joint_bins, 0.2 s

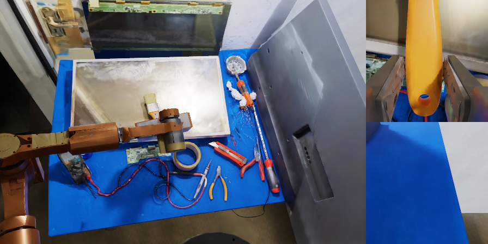R joints 76 -92 -69 -115 23 30 -8, 418 -466 95, 92 -2 -38, -1 -100 2, 84. L joints 9 70 -5 -95 -65 81 -94, 510 171 99, 21 2 -98, 8 -100 0, 23. Camera 184 242 977, 37 -16 -92, -19 -98 9

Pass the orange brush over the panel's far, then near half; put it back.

128 128 128 128 128 128 128 254 126 135 129 131 127 128 126 54
